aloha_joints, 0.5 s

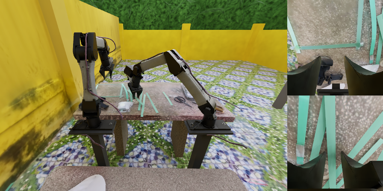R joints 55 136 112 -44 11 25, 311 103 18, 36 18 -92, 47 -89 1, 30. L joints 2 106 96 -61 1 2, 389 321 149, 32 -1 -95, -1 -100 1, 46. Camera -501 42 469, 88 0 -48, 0 -100 0
[0.037, 1.846, 1.672, -1.066, 0.015, 0.036, 0.53, 0.957, 2.375, 1.949, -0.774, 0.195, 0.437, 0.35]

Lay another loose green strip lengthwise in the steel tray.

[0.037, 1.846, 1.672, -1.066, 0.015, 0.036, 0.53, 0.961, 2.356, 1.931, -0.760, 0.201, 0.432, 0.00]
